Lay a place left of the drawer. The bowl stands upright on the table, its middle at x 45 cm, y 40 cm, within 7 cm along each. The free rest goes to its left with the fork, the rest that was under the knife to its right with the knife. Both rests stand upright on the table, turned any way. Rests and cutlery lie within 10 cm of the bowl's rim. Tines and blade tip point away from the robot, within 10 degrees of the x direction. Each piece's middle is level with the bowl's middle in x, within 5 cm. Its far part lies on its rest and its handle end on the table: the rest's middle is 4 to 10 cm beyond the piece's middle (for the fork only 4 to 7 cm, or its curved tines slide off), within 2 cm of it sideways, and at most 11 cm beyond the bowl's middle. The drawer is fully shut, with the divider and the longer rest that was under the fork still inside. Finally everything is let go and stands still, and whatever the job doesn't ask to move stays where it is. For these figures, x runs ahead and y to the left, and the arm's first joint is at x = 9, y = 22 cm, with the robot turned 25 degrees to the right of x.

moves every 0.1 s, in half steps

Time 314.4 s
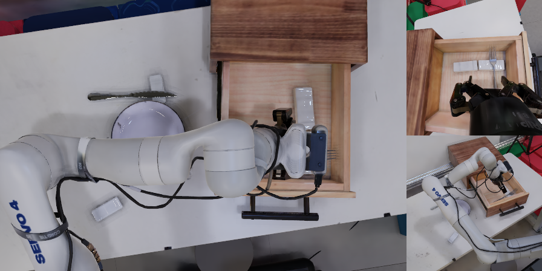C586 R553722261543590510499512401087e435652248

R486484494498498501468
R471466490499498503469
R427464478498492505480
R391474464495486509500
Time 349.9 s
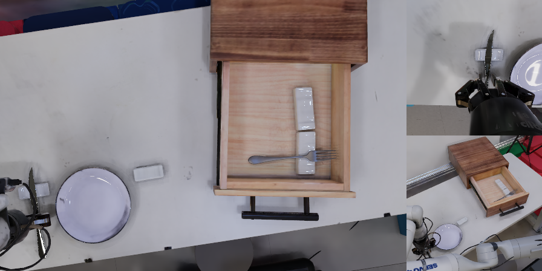C586 R400747216500600500599500515034e370635145

hold
hold
R502500499500500500465
R500500500500500500465
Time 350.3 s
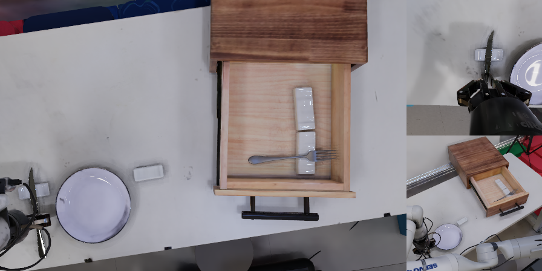C586 R400747216500600500599500515015e370635145

R500500500500500500480
R500500500502500499490
R500500500502500499490
R500500500500500500490
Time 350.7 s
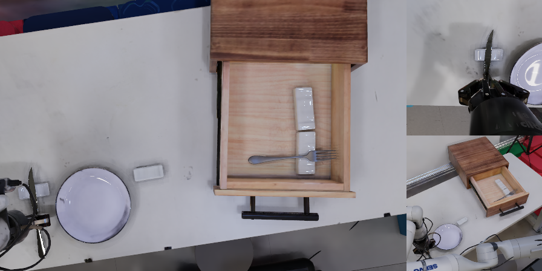C586 R400747216500600500599500515010e370635145

R500478500
R502458499
R534440506
R567432510
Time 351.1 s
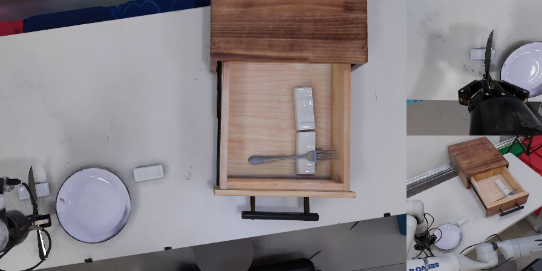C586 R406737217501600501599499515010e373630146

R596452511
R612474510
R620488509
R618492510
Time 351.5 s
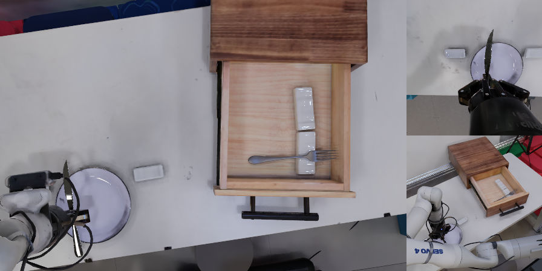C586 R430731220502600501599498515010e383617158

R617492512
R617492512
R617494512
R617496512
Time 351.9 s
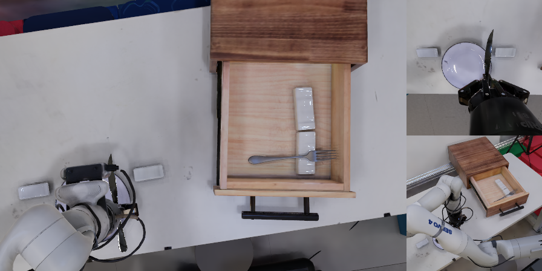C586 R456729224502600501599498515010e401603174

R605522511
R592548511
R547558502
R513554498
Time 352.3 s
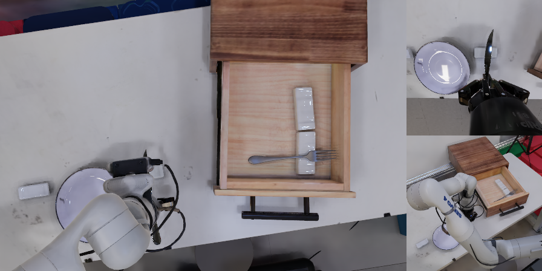C586 R472738226501600501599499515010e418597187

R498530496
R497508499
hold
hold
R498510501
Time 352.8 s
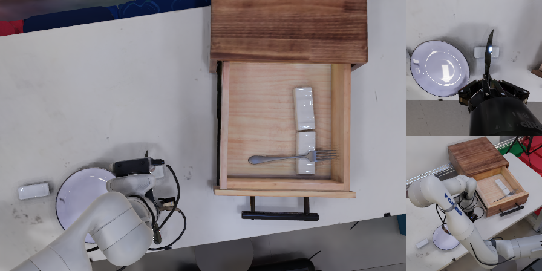C586 R472741226501600500599499515010e420597190

R498520501
R499524498
R499522498
R497518499
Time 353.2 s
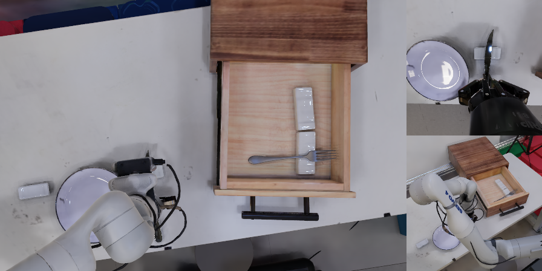C586 R472745226501600500599499515010e422597192

R497514499
R499506498
hold
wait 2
R500500500501500502518
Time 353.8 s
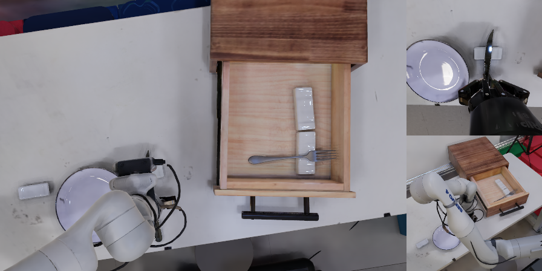C586 R472747226500600500599500515011e422597193

R500500500501500502518
R500500500500500500514
hold
hold
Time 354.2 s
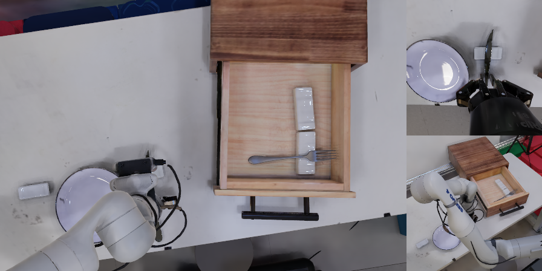C586 R472747226500600500599500515027e422597193

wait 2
R500476500500504500500
R500452500500510500500
R516424510500526496500
R527406514497540495500
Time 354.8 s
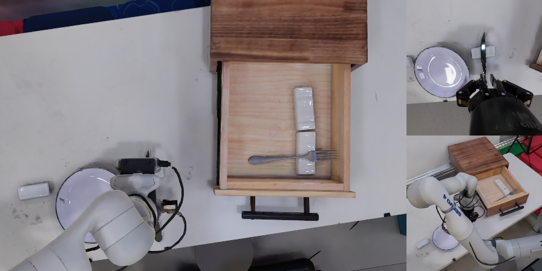C586 R473735226500600499600500500027e419597190

R561408526497550493500
R589418533497554493500
R610440540495558494500
R618456543494560496500e577516594
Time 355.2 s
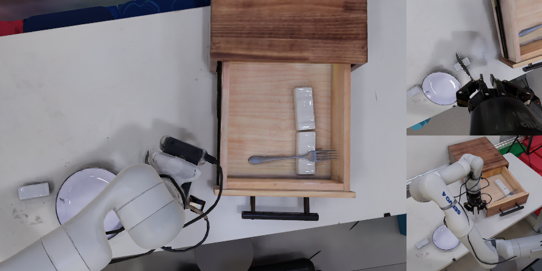C586 R491719233504600496592494460027e424599198

R620466542494560496500e588522600
R618472538494558496500
R613472536495556498500
R613472536495556498500
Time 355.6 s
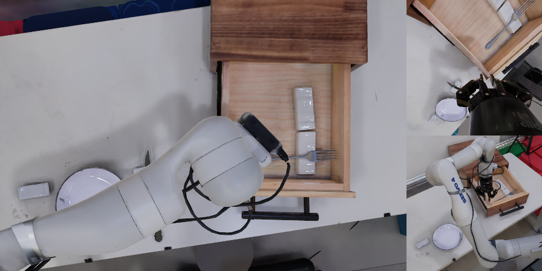C586 R515711242505599491566490426027e442603214

R610476535494554496500
R606480535494552496500
R568490521497532499500e574530542
R572506521497532499500e580538541
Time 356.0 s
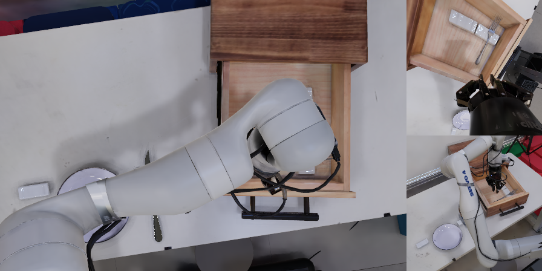C586 R533707249504599487540487409027e461610225

R591510532495544498500
R599538530495548498500
R594560525495550498500
R571562519496538500500
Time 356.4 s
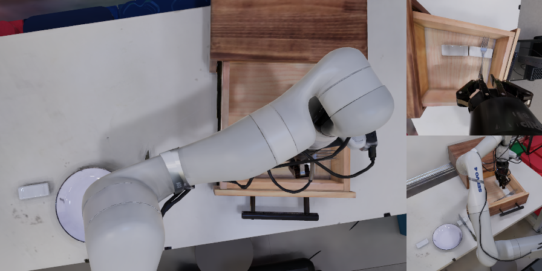C586 R550713256502599484509484402027e479620233

R553556512497528499500e565552524
R528534502497514499500
R508512498
hold
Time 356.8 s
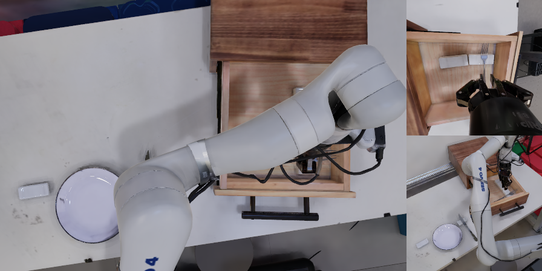C586 R555719257500598482499482402027e486626236

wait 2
R500518496
R502536490500496500500
R503560488
R500574487500494500500
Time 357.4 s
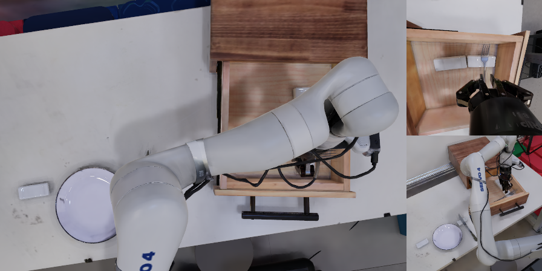C586 R556728254501599483502483402027e485628237

R498564487
R497544493
R499528498
R499520498
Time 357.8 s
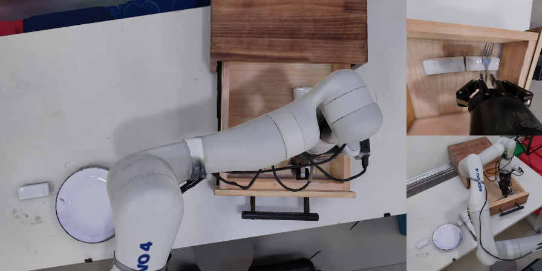C586 R555736253501598483503483402027e483630239

R500510500
R500504500
hold
hold
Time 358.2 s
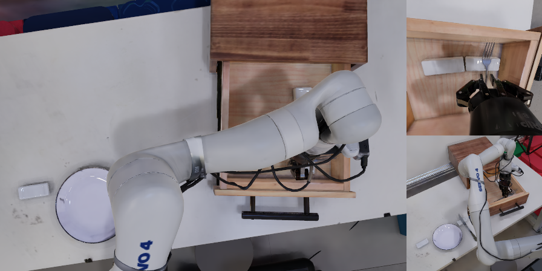C586 R555737253501598483503483402027e483630239

R500502500500500500472
R500502500500500500472
R500502500500500500486
R500500500500500500494
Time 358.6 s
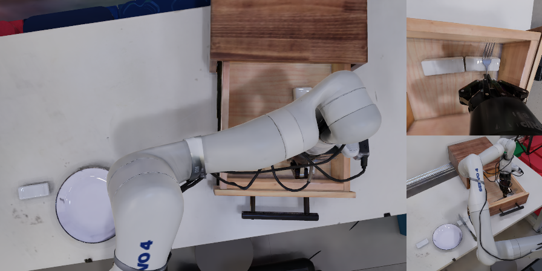C586 R555737253501598483503483402006e483630239

R500500500500500500494
R500500500500500500494
R498474505
R498446510
R485406510
R468384507
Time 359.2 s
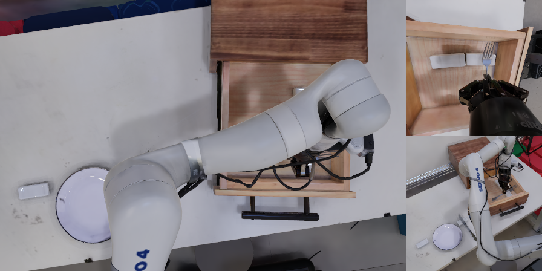C586 R552724254500598482503482402006e481626237

R434388496502484499494
R407404487502468499494
R381430480500464500494
R371450478500460500494
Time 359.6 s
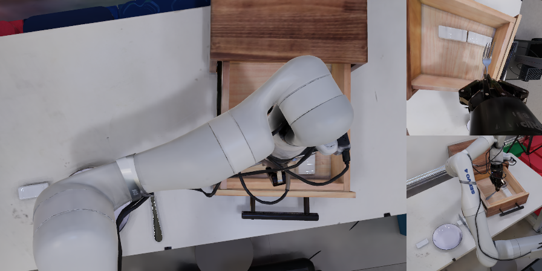C586 R533709250503598482525482405006e461615230

R366480476501460497494e337482466
R365500474501460497494e331496462
R365512474500460496494
R370516474501460497494
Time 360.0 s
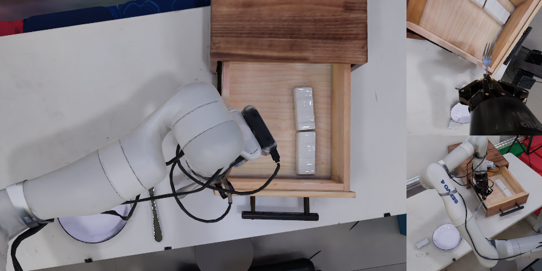C586 R505710243507598484551482416006e430614221

R369520472501458497494
R369520472501460497494
R369520472501460497494
R371520471501460497494e362562427
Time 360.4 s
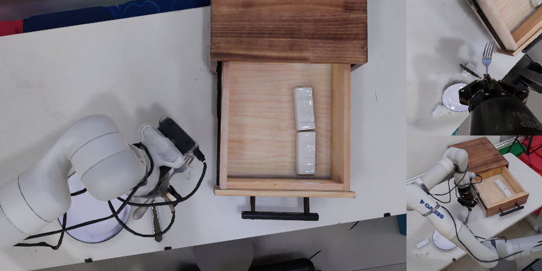C586 R478716237511599487574483435006e402620207

R372522471500460496494e365578423
R372524471500460496494
R372524469501460497494
R374522470501460497494
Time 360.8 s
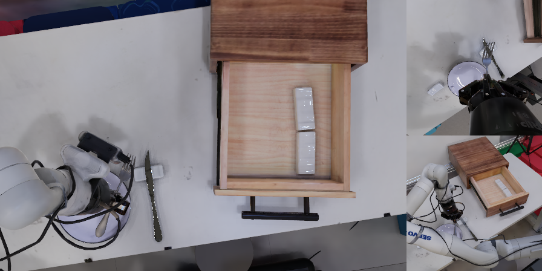C586 R450722231514599490590484460006e378638191

R377524471500460496494
R381524471500462496494
R397522474503466496494
R407520478503468496494
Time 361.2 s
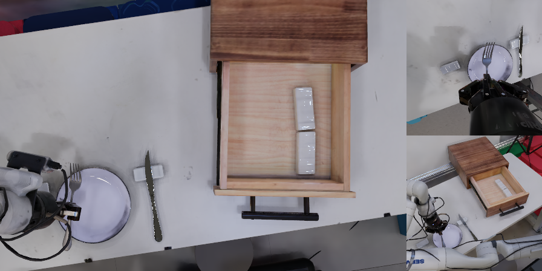C586 R425727224515599494598484487006e363663179

R421518483502474495494
R434516487502478495494e478550437
R430512489504478498494e483512419
R421512487504474498494e483500406
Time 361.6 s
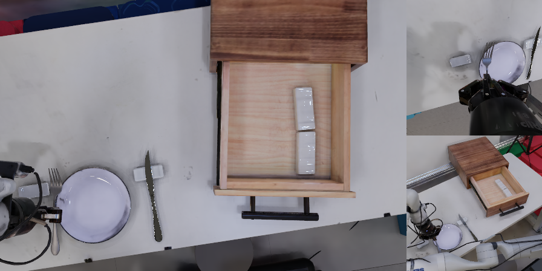C586 R416730222517598494598483496006e360673173

R415518485504472498494e485484387
R409522482504470498494e490466369
R411538481504470498494e496456362
R412554478504472498494e501450360
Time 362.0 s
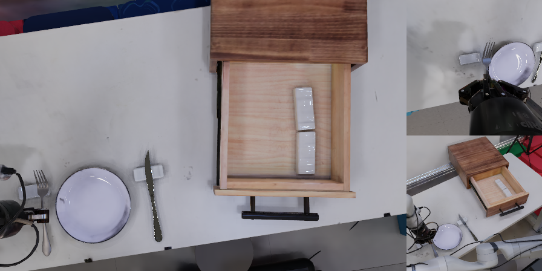C586 R409733221517599496599483504006e359670162

R429546481502476499494e502460386
R446534484502480499494e503474414
R463518489502488499494e503486445
R486498498
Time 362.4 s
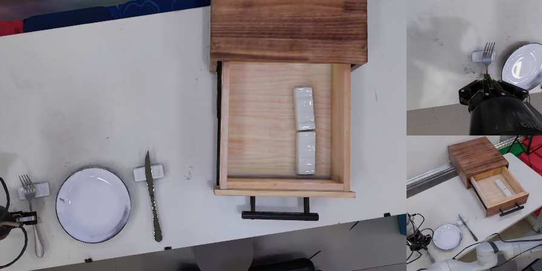C586 R401738218517598498598483512006e359665150

R499494503
hold
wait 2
R498508501
R498520501
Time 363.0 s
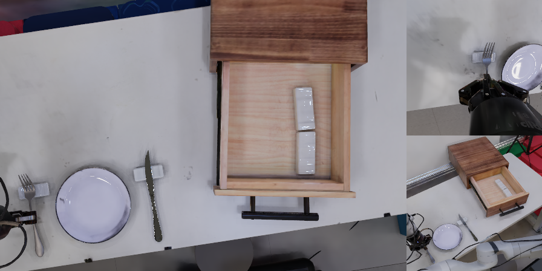C586 R401739219518598498598483512006e359665149

R499524503e507472483
R501522502e509464482
R496518495
R498512496
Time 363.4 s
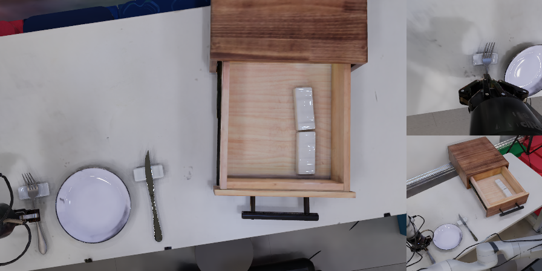C586 R401743219518598499598483512006e360661148

R499506498
Re502492495
hold
hold
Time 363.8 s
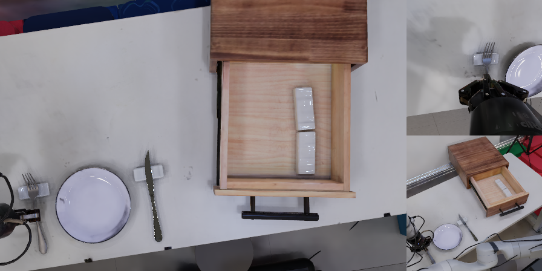C586 R401744219518598499598483512006e360661147

hold
hold
R500500500500500500520
R500500500500500500520
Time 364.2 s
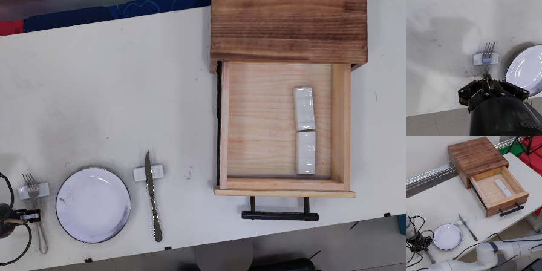C586 R401744219518598498598483512016e360660147

R500500500500500500515
hold
hold
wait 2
R507476501
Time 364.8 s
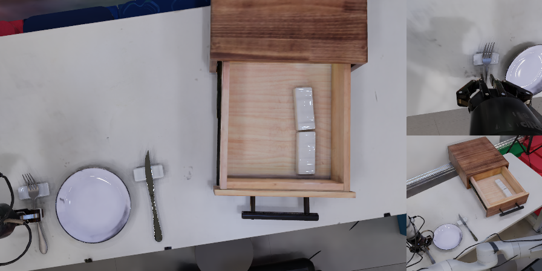C586 R401743219517598499598483512025e361659147

R513454500
R549454496501502502500e512454512
R585460492e518438523
R599476488498504505500
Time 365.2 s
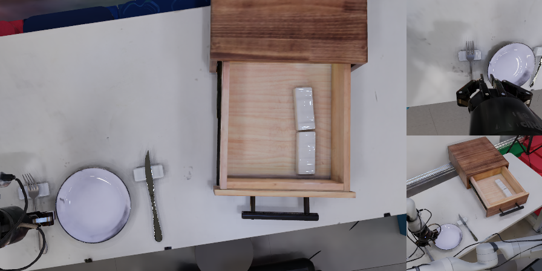C586 R414733219517599500598483512025e363652151

R599488490498504505500
R603494488498506505500
R601492489498506505500
R609492487498504505500
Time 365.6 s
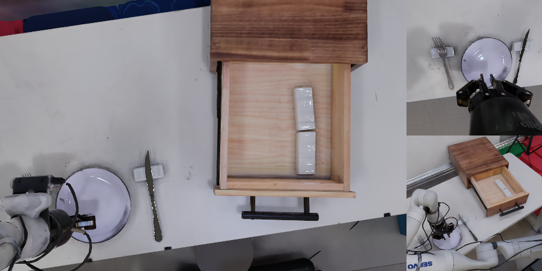C586 R437731218515599500599485509025e370637161

R616492488499504507500
R620492486497506508500
R621492488497506508500
R621492488500504509500
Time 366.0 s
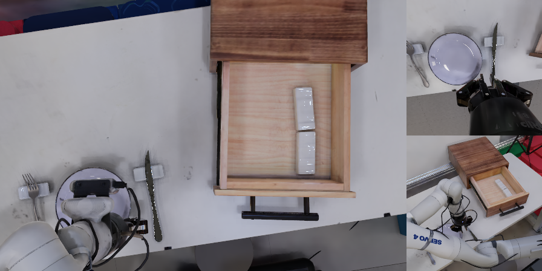C586 R464728216512599500599488507025e389614173

R621490488500504509500
R622490490500506509500
R625490493500506509500
R625490493500506509500e651440551
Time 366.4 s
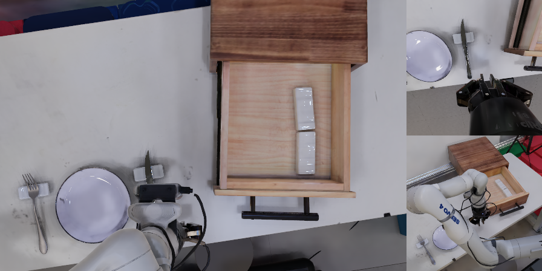C586 R491725214508600500600492504025e418596184

R625490493500506509500e649454546
R626496490499506507500
R629500491501504506500
R627516492502504508500
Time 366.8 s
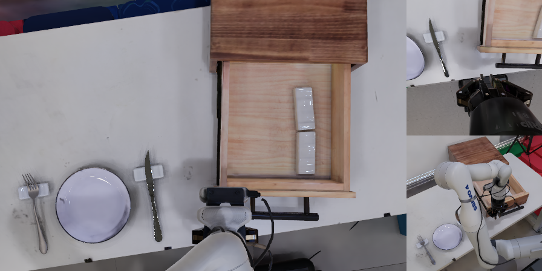C586 R518723212505600500600495501025e448589191

R624530491502506508500
R616552488502506508500
R608564490501506506500
R581558492499504507500e613528527
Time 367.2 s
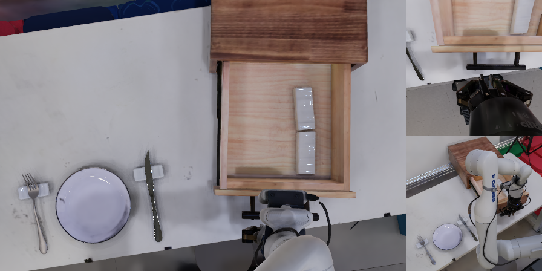C586 R542733211502600501600498498025e476591195

R557546495
R527524496
R506508499
hold
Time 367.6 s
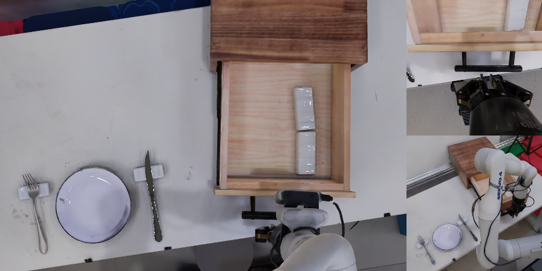C586 R547737210500600500600500498025e485594198

hold
R501500511
R501500520
R501500524
R501498524
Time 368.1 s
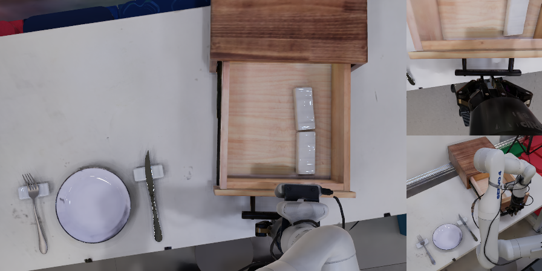C586 R547737214500600500600500497025e485595200

R501498530
R501498539
R501500562
R502500577
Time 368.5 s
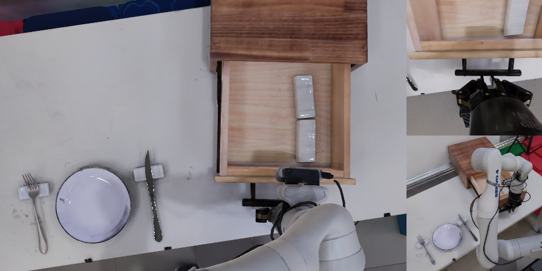C586 R548737223500600500600500497025e485597205

R502500592
R502500592
R503502594
R503502594
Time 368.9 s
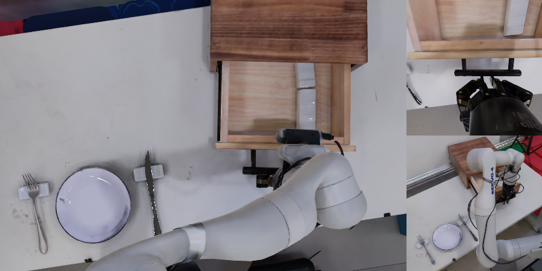C586 R548737242500600500600500497025e484604215

R503502594
R501502595
R501504595
R501504595
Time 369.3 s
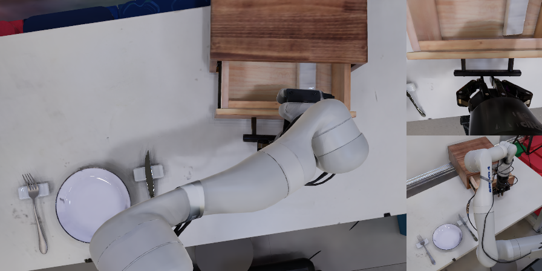C586 R549736261500600500600500497025e486612224

R501504595
R501504593e510558548
R500506587e513558545
R501506580
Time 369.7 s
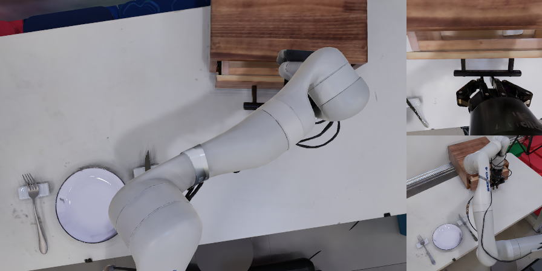C586 R549736279500600500600500497025e488623232

R500506560
R499506545
R500504527
R501504521
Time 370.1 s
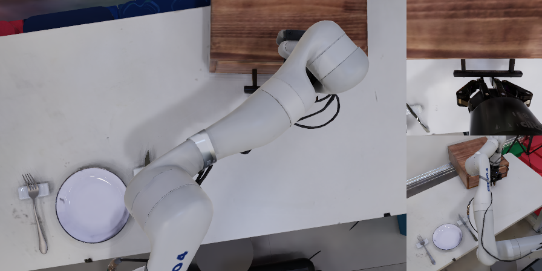C586 R550737287500600500600500498025e492629236

R501502511
R498500505
R498500505
R500500504
R498498505
R498498505
R499498503
R499498503
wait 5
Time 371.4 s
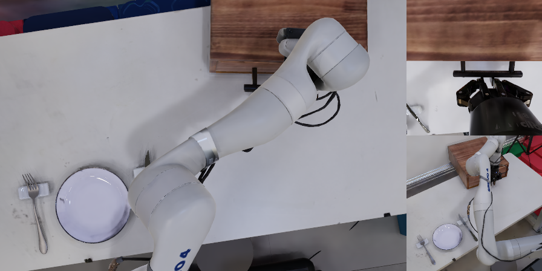C586 R550737288500600500600500498025e492629236

R498500487500502500540
R498500472500502500540
R498478441500500500540
R500458418497500499529
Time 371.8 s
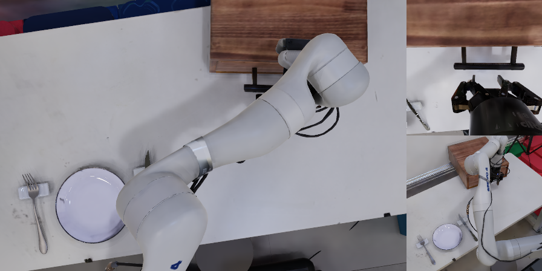C586 R549735281500600501600500498075e489624233

R502430426499502498517
R499418443500500500506
R501432460
R501456470
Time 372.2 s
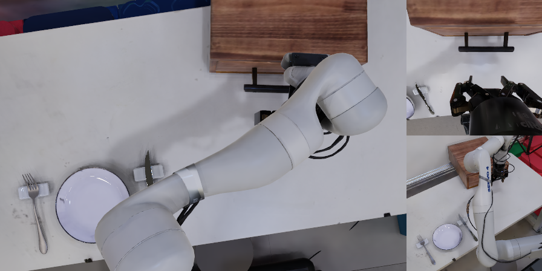C586 R549721272500600502600500498086e486614225

R502482481
R503496488
R504502489
R501504488
R501504488
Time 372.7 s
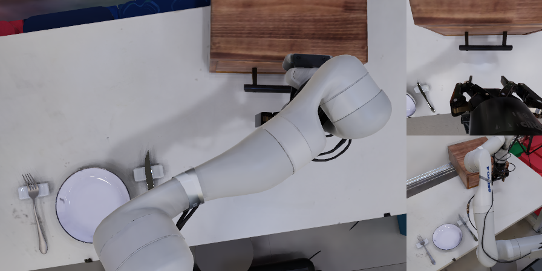C586 R549719271500600502600500498086e486613224

R502504490
R501502493
R502502495
hold
